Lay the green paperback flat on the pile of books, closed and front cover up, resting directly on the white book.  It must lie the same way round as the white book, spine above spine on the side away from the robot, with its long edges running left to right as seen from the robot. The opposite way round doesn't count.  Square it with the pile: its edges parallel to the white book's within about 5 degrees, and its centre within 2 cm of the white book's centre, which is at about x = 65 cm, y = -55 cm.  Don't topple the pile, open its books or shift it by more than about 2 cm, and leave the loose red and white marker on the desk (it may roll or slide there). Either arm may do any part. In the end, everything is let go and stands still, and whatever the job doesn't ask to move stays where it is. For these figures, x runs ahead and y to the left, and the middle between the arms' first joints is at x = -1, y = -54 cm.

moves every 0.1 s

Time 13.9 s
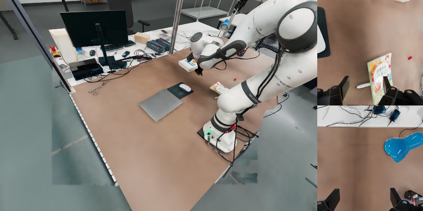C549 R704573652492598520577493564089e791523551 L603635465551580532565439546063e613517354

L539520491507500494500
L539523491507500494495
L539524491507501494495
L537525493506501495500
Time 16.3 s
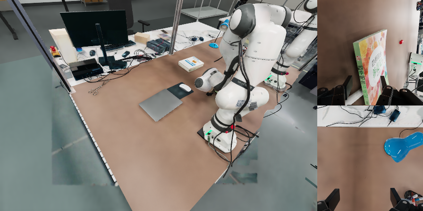C549 R704573652492598520577493564089e791523551 L645678462573553543545415529053e603529401

L501509507
L501508506
L500508506
L500506506
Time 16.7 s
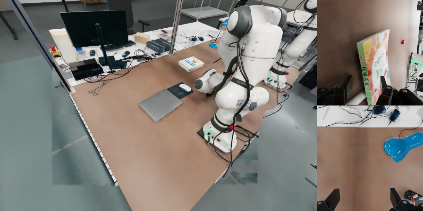C549 R704573652492598520577493564089e791523551 L646680462573553543545415528053e603530404

L500505506
L499503506
L499503505
L499503505
L499503504
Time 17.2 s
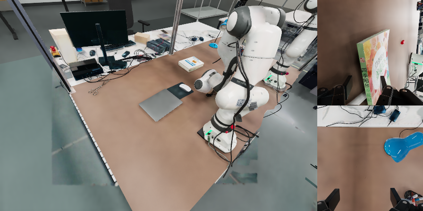C549 R704573652492598520577493564089e791523551 L646680463573552544544415528053e602531405

L498503504
L499503503
L498503502
L499503501
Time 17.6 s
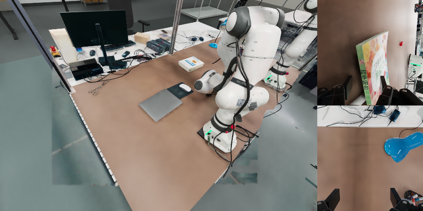C549 R704573652492598520577493564089e791523551 L646680463573551546543414527053e602531406

L499503500
L499503500
R498503496499499501500 L500502501
R497505493497499501500 L502501502
R492512484494497503500 L505501504
R488518475490495505500 L508500505
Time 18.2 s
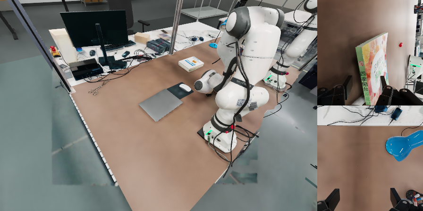C549 R703575650491598517576496564089e791523551 L646680464573551547543414527053e602532406

R484524467487493506500 L511500505
R483526463485492507500 L514499505
R487520469488493505500 L513499503
R487521468488493506494 L514500503
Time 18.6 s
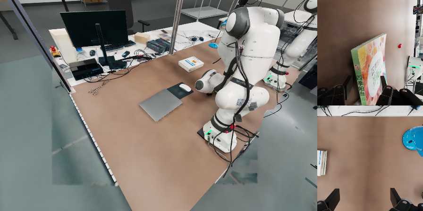C549 R699582642486599505573507568089e791523551 L648680466573550547542414527053e603532407

R486522466487493506494 L514500503
R489518471489494506495 L512499502
R489520469488494506500 L513500502
R487521467486493507500 L513500502
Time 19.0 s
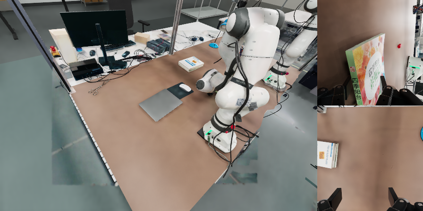C549 R695589632481598492568519571083e791523551 L650680468573550547543413526053e604532407

R489517472488494506500 L512500501
R488520470488493506500 L512500501
R486522467486493507500 L512500501
R488518471488494506500 L511500500
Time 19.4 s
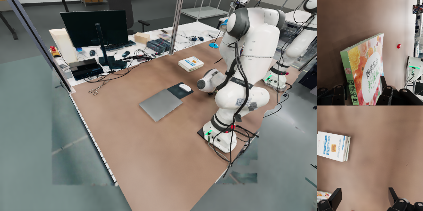C549 R691595624476595479563531571083e790523552 L652680469573550547543413526053e605533408

R488520470487493506494 L510500500
R487521467486493506494 L511500500
R489516472488494506495 L510500500498502501500
R488519470487494506500 L510499500498502501500
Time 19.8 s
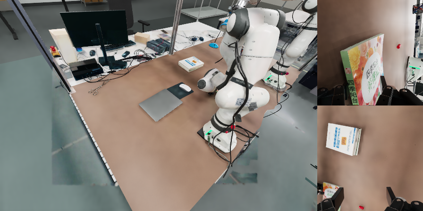C549 R687602616474591467557542570078e789524553 L653680470572550547543414526053e605533408

R486520467486493507500 L510499499
R489516472488494506500 L509499498
R487518470487493507500 L507498497499501498490
R486519468485493507500 L506497496500501496490
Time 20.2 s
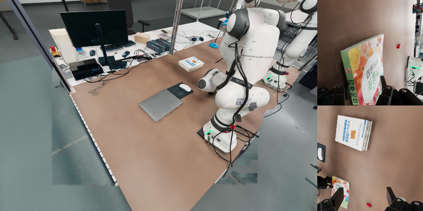C549 R683608607472585456551553568078e787526555 L653681470573550547543414526048e605533408

R488515472487494507500 L506497496501501495491
R487518471487494507494 L504492498502501492488
R486519468486493508494 L501488498503501490488
R488514472487494507495 L500488498503501491489
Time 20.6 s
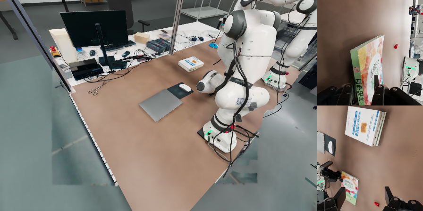C549 R680615599470577444544563564072e784528558 L654681470575545549537411526031e603535411

R487516470486494507500 L501485496503502490489
R486518468485494507500 L502482494503503489490
R488514473487495507500 L502482494503504490490
R487516471486494507500 L503480493503504489491
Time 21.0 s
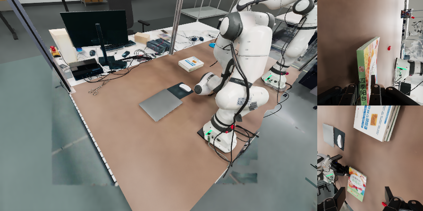C549 R676621590470569434538572558072e781531562 L653679470577537552529407523021e600537413

R485517469485493508500 L504479493503504489491
R488512474487494507500 L504481493503504490492
R485515472486494508494 L504484492502504494487
R483516470485494508494 L503488491501505496488
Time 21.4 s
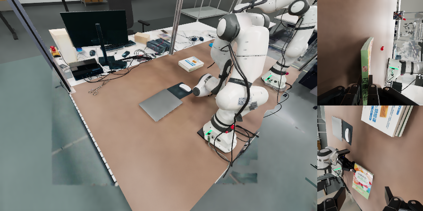C549 R674627582472561426532579552072e777534565 L653677471579530553522405521012e598539414

R485511476487495507495 L504488492500505497488
R483513474486495508500 L504485492501505497489
R481514473485494509500 L503482492502505496490
R484510477487495508500 L503482493502505496490
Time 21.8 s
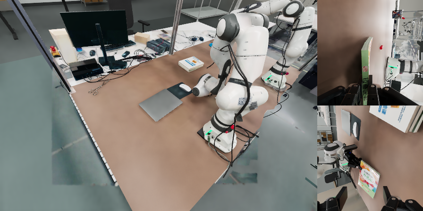C549 R670634572473549417525587543067e773540570 L653676470580528553521404520012e597539414

R482513475485495508500 L503474496506505493490
R480514473484494508500 L502468498508506490490
R482510478486495508500 L502469498508505491490
R481513476485495508494 L499469505508507490490
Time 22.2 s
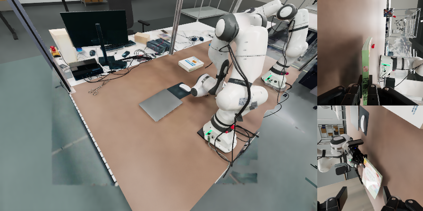C549 R667640565476539411519592535067e768547574 L653672471582521552516402514012e595539414

R480515473484495509494 L498467511508510490490
R483509479486496508495 L499472510507509491490
R483512477486495508500 L495475520504512492490
R484512476486495508500 L493478527502515492490
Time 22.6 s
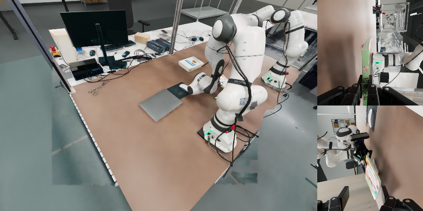C549 R664646557479525405512597523061e763557579 L650665475587512547511401504011e592541415

R485508480488496507500 L495481524500514493490
R486509479488496507500 L493482531499515493490
R487510478487496507500 L493484532498517494490
R489507481488496507500 L494485528498516494490
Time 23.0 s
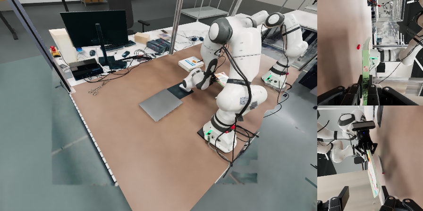C549 R662651551482516403508599515061e760565582 L647663484592508538509400501011e590544417

R489508482489497506500 L492485533498517495490
R489507483489497506500 L490485535498518495490
R490504486491497506500 L492485531498517495490
R491502489492498505500 L490485534498517495490
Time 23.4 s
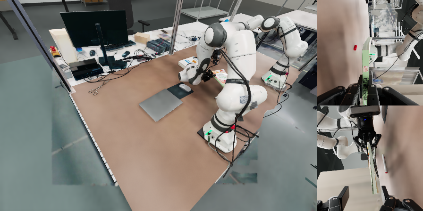C549 R661655545486506401504600506061e757574583 L643660496597505524506400499011e588552423

R492500492493499504500 L490486532497517495490
R493498494494499504500 L491487530497517496490
R493495496495499504500 L494489521497513497490
R493494497496500503500 L495489518497512497490
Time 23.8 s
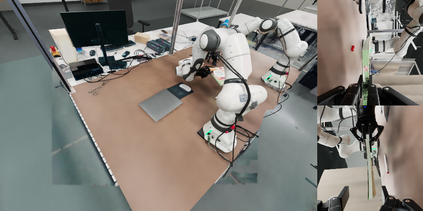C549 R661657543487503401503600503061e755577583 L639659505599503513503400498011e586560427

R494493498497500503500 L496488514497511498490
R495493498497500503500 L496487513497511498490
R495493498498500503500 L496486512497510498490
R495494498498500503500 L497486510497509498490
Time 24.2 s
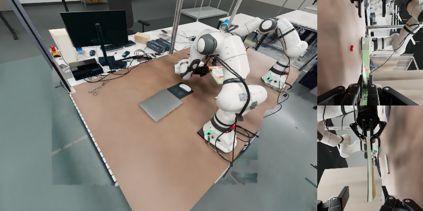C549 R661656543487502401502600502061e755578583 L638659509600502508502400498011e585565430

R495495498 L498487507497508499490
R497497499 L498487505497508499490
R498499500 L498487505497508499490
L498486506497508499490
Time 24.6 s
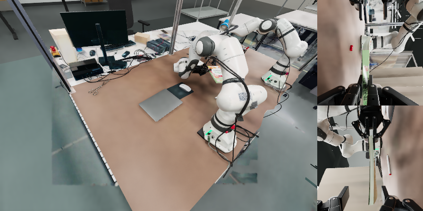C549 R659655543487501401500600501061e755578583 L637658512600501503501400497011e584570431

L498487505497507499490
L499487502496506499490
L500488500496505499490
L501487498496505500490
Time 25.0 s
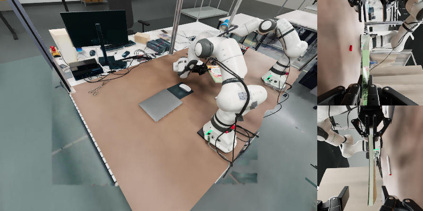C549 R659655543487500401500600500061e755579583 L636658514600500502500400498011e584572432

L502487497497504500490
L502486497497504500490
L502487498497503500490
L502490499
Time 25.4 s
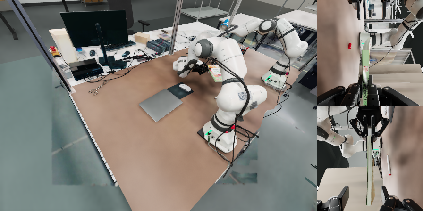C549 R659655543487500401500600500061e755579583 L636657513600500498500400500011e584572432

L501493499
L500495498
L500497498
L500499498
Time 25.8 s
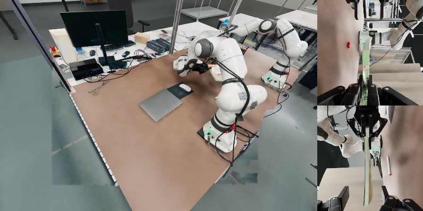C549 R659655543487500401500600500061e755579583 L636655514600500498500400500011e584572432

L501500498
L501500498
L501500498
L501500498
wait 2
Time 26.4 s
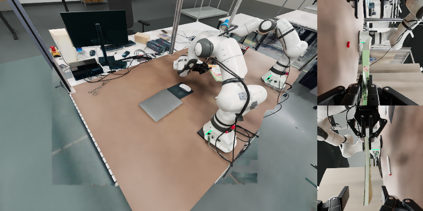C549 R659655543487500401500600500061e755579583 L637655513600500497500400501011e584571432

hold
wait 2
L500502501
L500502501
L500502501
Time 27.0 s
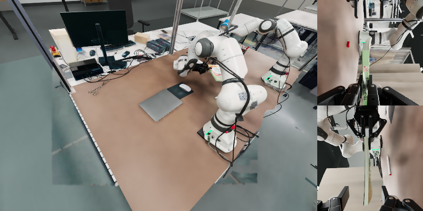C549 R659655543487500401500600500061e755579583 L637655513600500498500400501011e584571432

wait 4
R502497497500501499500 L501497501
R503495494 L501493501
R505489487499503499500 L501485501
R507484480499504500500 L500478501
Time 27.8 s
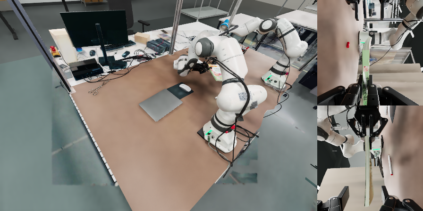C549 R659653541487499401500600499061e755577583 L637654513600500498500400500011e584570431

R506483474500506500494 L500477500
R506485472501506500494 L499479499
R506490478502505500495 L499485499
R504495480502504500494 L500491499
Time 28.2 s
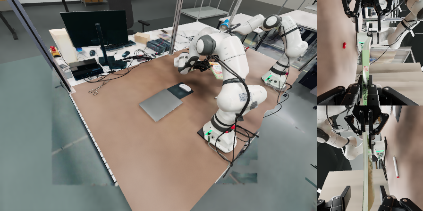C549 R660649534483498401501600498056e757570581 L637649513600501498501400498011e584566430

R501498483501504501494 L500495500
R499500484501504501494 L500497500
R499501487501504501500 L500497501
R498501489501503501489 L500497501
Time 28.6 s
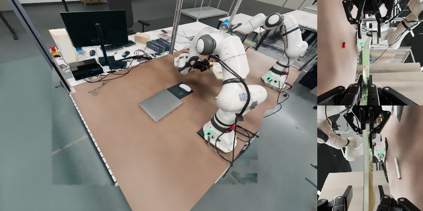C549 R660648530482498402501600498049e757567580 L637648513600501498501400499011e584566430

R498501490501503501489 L499497501
R497501490502503501490 L499497501
R497501490502503501500 L499497501
R498501491502502501496 L500498501
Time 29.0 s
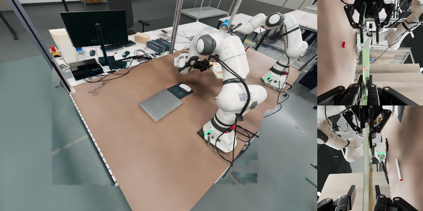C549 R660648527480498402500600497039e757566580 L637648513600501498501400501011e584566430

R498501492 L500498501
R498502494502502501462
R498502496502502501466
R498502497502502501467
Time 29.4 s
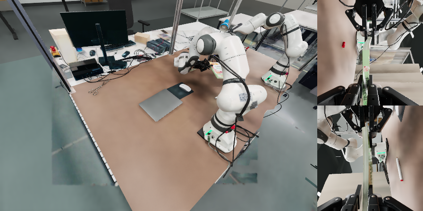C549 R660648526480498402500600497015e758565579 L637648513600501498501400501012e584566430

R498502497502502501485
R498501497502502501487
R498501497502502501487
R498501497502501501487
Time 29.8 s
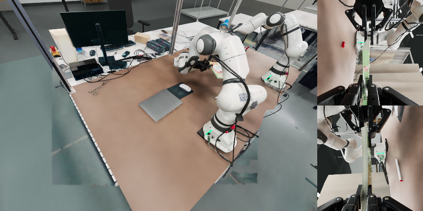C549 R660648526480499402501600498013e758565579 L637648513600500498500400501012e584566429

R498501498
R498501498
R498501498
R498501498
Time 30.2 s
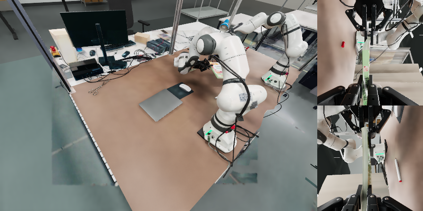C549 R660648526479499402500600499013e758564579 L636647513600500498500400501012e584566429

R498501498
R498501498
R499501498
R499501498 L501500502
R499501499 L501500502
R499501499 L502500502
L502500502
L502500502
L501500502501500500514
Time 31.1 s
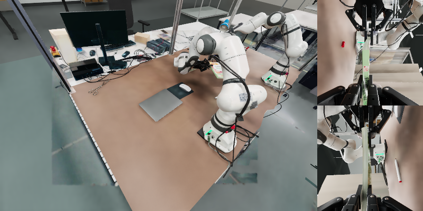C549 R660648526479499402500600499013e758564579 L636647513600500498500400501012e584566429

L501500502501500500508
L499500502501500500514
L497503500
R501499503 L491504500501501501518
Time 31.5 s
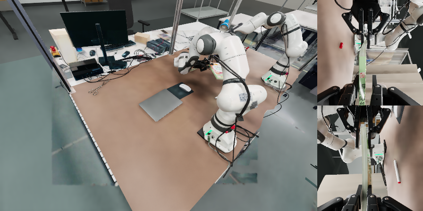C549 R659649524479500402499600501013e757564578 L636646513600499499499400501025e584566429

R502498505 L485505500501501501513
R502498506 L471505499500501502521
R502497504 L459506499500501502509
R501496503 L452504491499499505512
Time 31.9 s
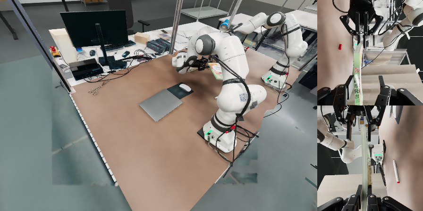C549 R659649525479501402499600501013e757564578 L630644514600498501498400499048e582565428

R501495502 L450502484498497508500
R500496502 L463504482497498509500
R498497505499502499490 L471498471497497512500
R496499508499504499490 L478492461496495515500
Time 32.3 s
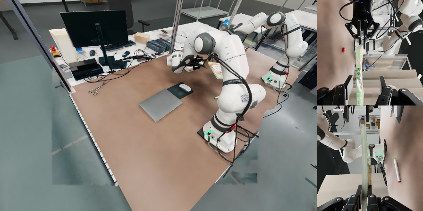C549 R659648526479500402499600500013e757564579 L618641513600500508500400500051e578561424

R496500509499505499490 L482492458495494516500
R493501514500509499490 L480489453495493518500
R490503518501512498490 L478487450496491519500
R490504519502513498490 L479490451496492518500
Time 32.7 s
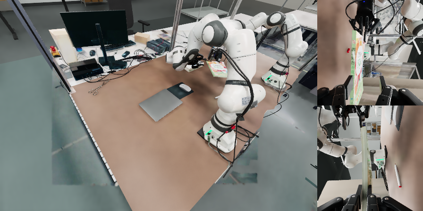C549 R656648531471499404500600499013e759564580 L612635506598512518511401504051e582545414

R490505523503516498490 L478489449496491519500
R490505527504518498490 L477489448496491519500
R491504526504518498490 L478491452496492518500
R492503528505520499490 L477488451495492518500
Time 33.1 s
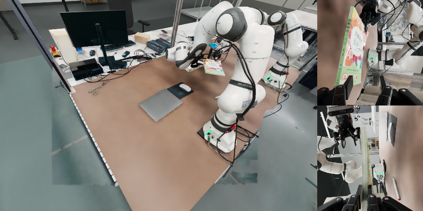C549 R652650539458500409503600498013e761563581 L607629497593523528522403508051e586532402

R491503530506521499490 L476487451494491518500
R494503524506518499490 L479490457494493516500
R493504527507520498490 L482493462495494514500
R490504531507522498490 L485496467496495512500
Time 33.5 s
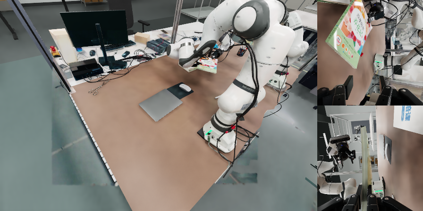C549 R646651550438503422506600499013e764559582 L601622487586534537532406513051e593523386

R494503523506517498490 L488502475496498510500
R495503525506518498490 L491506480496500508500
R492503529507520498490 L492509485496502507500
R495503522507517499490 L493511488496502506500
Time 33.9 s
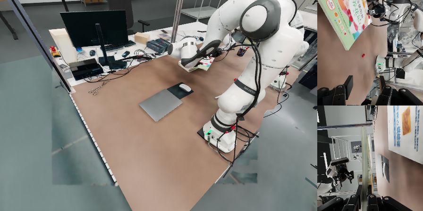C549 R641652560423506436508600500013e766557581 L600621484584536540533407515051e595520380

R495504525507518498490 L492511489496502506500
R493504529507520497490 L492510490496502506500
R496503523507516497490 L493507491497502505500
R495504524507516497490 L496504494498502504500
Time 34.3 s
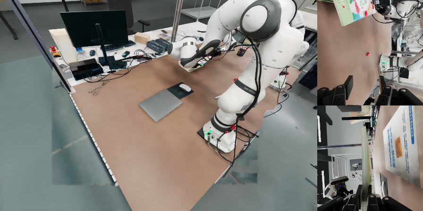C549 R637654570413509452510599500013e767555581 L599623482583541537537409517051e595520380

R495505524507516497490 L498501497
R497505519506513497490
R498509515506510498490
R498511512506508498490
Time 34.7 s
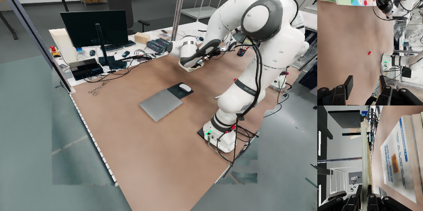C549 R634655577407511464512599500013e767555581 L598623481583543537539409517051e596520379

R497514511506507498490
R498513506505504498490
R498515503505502498490
R497516501505501499490
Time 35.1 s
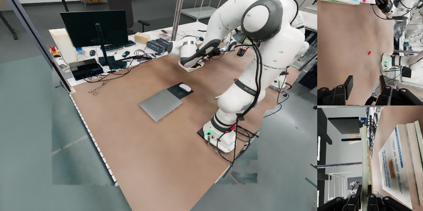C549 R634657580406512469513599500013e767555581 L598623481583543536539409517051e596520379

R496518502505501499490
R495518503505501499490
R495518502505501499490
R495518502505501499490
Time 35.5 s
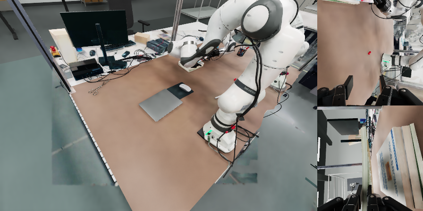C549 R634659581405512470513599500013e766557582 L598623481583543536539410517051e596520379

R495518501505500499490
R495515500505500499490
R496513499505500499490
R496510497505499499490
